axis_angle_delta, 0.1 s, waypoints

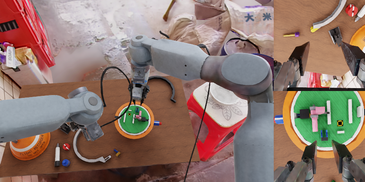R 482 -2 593, -28 6 -96, 19 98 1, 25. L 388 249 623, 19 30 -93, -52 84 17, 49. Camera 103 31 1381, 50 -4 -87, -8 -100 0

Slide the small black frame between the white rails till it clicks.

right position: 0.0 0.1 0.0; rotation: -0.87 0.14 0.48 0.5; gripper: 2.6
left position: 0.6 2.9 -1.7; rotation: -0.53 0.13 0.84 6.5; gripper: 5.0
